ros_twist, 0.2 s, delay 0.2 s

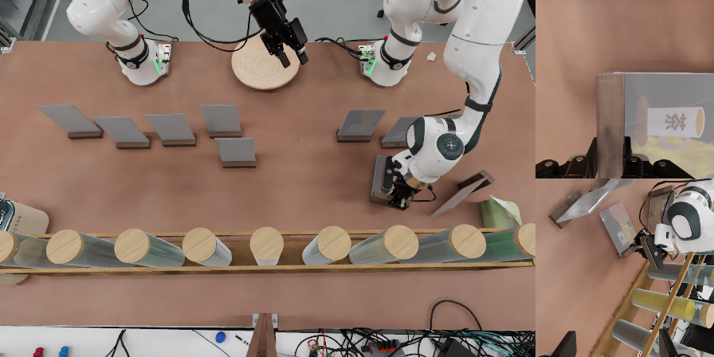R 323 88 438, 49 51 -71, 49 51 71, 74. L 575 464 44, 10 -3 -99, -96 27 -11, 24. Camera 874 19 1046, -35 0 -94, -1 100 0

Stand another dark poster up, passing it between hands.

right_twist: {linear: {x: 0.000, y: 0.000, z: 0.000}, angular: {x: 0.00, y: 0.00, z: 0.00}}
right_gripper: {position: 0.075}
left_twist: {linear: {x: -0.012, y: -0.022, z: 0.108}, angular: {x: -0.07, y: 0.22, z: 0.23}}
left_gripper: {position: 0.000}
